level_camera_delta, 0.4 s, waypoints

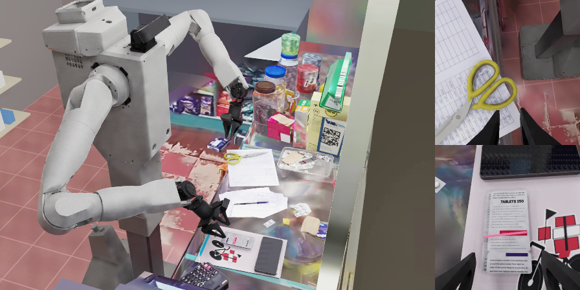R 26 1219 1240, 69 70 -15, -28 7 -96, 62. L 53 1180 1790, -21 87 -45, -90 1 44, 19. Base. Head 0 59. Camera 1284, 0 56 83, 100 0 0

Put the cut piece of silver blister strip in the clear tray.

R500534500500500500501 L500500500500500500501
